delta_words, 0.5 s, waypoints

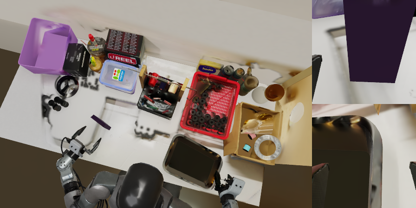R 282 1140 -82, 1 64 77, 88 36 -32, 57. L -289 1140 93, 59 23 77, 79 0 -61, 82. Camera 1237, 0 98 20, 100 0 0

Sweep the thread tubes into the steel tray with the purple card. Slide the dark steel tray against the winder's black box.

R left 9 down 19 near 23 tipnear 1 cw 3 tipleft 4 close 1 L left 1 down 16 near 4 tipaway 0
